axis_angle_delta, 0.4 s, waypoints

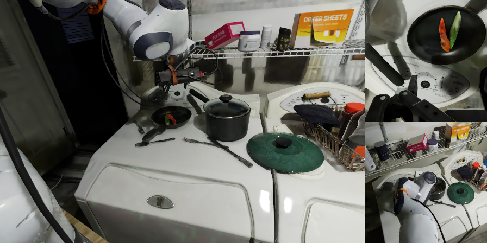R 583 17 203, 42 33 -85, -62 78 0, 84. Camera -17 -374 460, 74 45 -50, 48 -87 -6

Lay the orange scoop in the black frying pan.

position: 0.5 0.1 0.1; rotation: 0.48 0.52 0.71 0.2; gripper: 8.4
